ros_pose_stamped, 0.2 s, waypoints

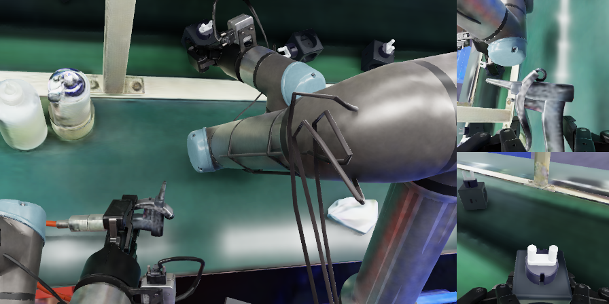R 564 -32 44, 50 59 -63, 76 -65 1, 59. L 147 -6 135, 79 0 -61, -58 -32 -75, 55. Camera -5 0 862, 38 -16 -91, 23 -94 27
right_pose: {position: {x: 0.5637, y: -0.0324, z: 0.0441}, orientation: {x: -0.819, y: -0.382, z: -0.389, w: 0.177}}
right_gripper: {position: 0.0585}
left_pose: {position: {x: 0.1471, y: -0.0063, z: 0.1355}, orientation: {x: -0.730, y: 0.522, z: -0.359, w: 0.257}}
left_gripper: {position: 0.0546}

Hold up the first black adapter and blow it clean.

right_pose: {position: {x: 0.5638, y: -0.0326, z: 0.0385}, orientation: {x: -0.819, y: -0.382, z: -0.388, w: 0.177}}
right_gripper: {position: 0.0187}
left_pose: {position: {x: 0.1470, y: -0.0065, z: 0.1354}, orientation: {x: -0.729, y: 0.523, z: -0.359, w: 0.257}}
left_gripper: {position: 0.0140}
